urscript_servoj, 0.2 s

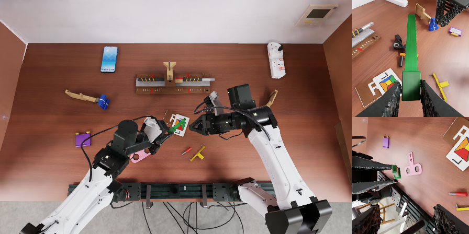R joints 13 74 63 -62 -48 7, 223 -68 235, 3 77 -64, 25 -63 -74, 50. L joints -30 51 27 -6 30 10, 215 32 193, 40 -80 -44, -86 -49 10, 18. Camera 38 5 903, 31 0 -95, 0 -100 0
servoj([0.2322, 1.2986, 1.1076, -1.0763, -0.8342, 0.1220]) # right
rq_move(111) # right
servoj([-0.5194, 0.8979, 0.4697, -0.1071, 0.5293, 0.1787]) # left
rq_move(201) # left

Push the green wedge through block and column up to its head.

servoj([0.2786, 1.3025, 1.1189, -1.0259, -0.8493, 0.1910]) # right
rq_move(112) # right
servoj([-0.4917, 0.8864, 0.4236, -0.0799, 0.5951, 0.2376]) # left
rq_move(255) # left
